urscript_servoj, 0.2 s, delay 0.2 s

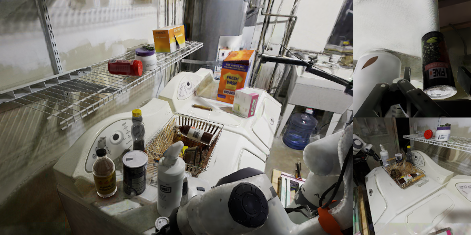R joints -49 -32 98 -141 -1 158 71, 423 345 62, 55 -16 -82, 26 97 -2, 67. Camera 270 648 634, 34 -78 -52, -91 -42 5
servoj([-0.8487, -0.5594, 1.7112, -2.4639, -0.0209, 2.7531, 1.2309])
rq_move(61)

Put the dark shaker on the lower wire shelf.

servoj([-0.8470, -0.5595, 1.7092, -2.4755, -0.0196, 2.7877, 1.2341])
rq_move(218)
